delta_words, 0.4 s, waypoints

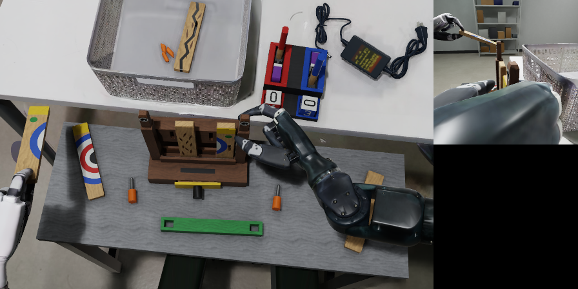R 38 745 315, -98 0 20, 20 0 98, 30, tips -29 85 167, -31 137 177, -32 98 117, -51 101 113, -69 103 108. L -287 705 221, 13 41 90, 11 -91 40, 11, tips -12 103 166, -14 137 176, 0 104 118, 20 108 119, 38 109 119. Camera 875, 0 93 36, 100 0 0

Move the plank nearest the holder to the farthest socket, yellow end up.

R right 89 up 5 near 14 tipaway 20 cw 8 tipright 12 open 10t500499500i500501500 L right 109 up 33 away 45 tipaway 14 cw 16 tipright 9 close 11t500500500i500500500r500500500
